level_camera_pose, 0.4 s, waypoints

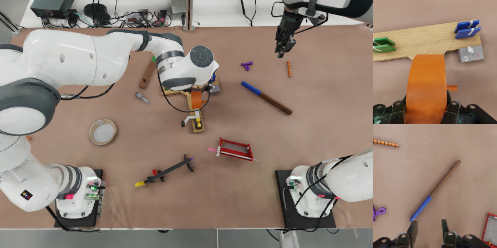R 402 657 583, 4 96 -28, 5 -28 -96, 35. L 36 769 455, -2 97 24, 100 0 6, 47. Camera 934, -1 94 35, 100 1 0
R601664396504596472505472404035 L509692364498597524600500506047

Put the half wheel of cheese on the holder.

R601664396504596472505472404036 L511691364498597525600500506007
